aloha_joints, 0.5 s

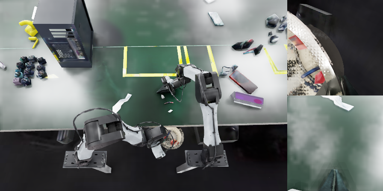R joints 11 144 103 -64 -66 -107, 385 -84 12, -27 88 -39, 96 29 -1, 0. L joints -75 115 48 9 0 85, 109 -85 -56, 14 -50 -85, -31 79 -52, 13. Camera -124 27 939, 46 -2 -89, -1 -100 1
[-1.302, 2.011, 0.839, 0.156, -0.004, 1.481, 0.13, 0.184, 2.520, 1.793, -1.112, -1.152, -1.859, 0.00]

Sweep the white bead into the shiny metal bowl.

[-1.301, 2.009, 0.839, 0.156, -0.004, 1.481, 0.00, 0.186, 2.307, 1.387, -0.937, -1.101, -1.840, 0.00]
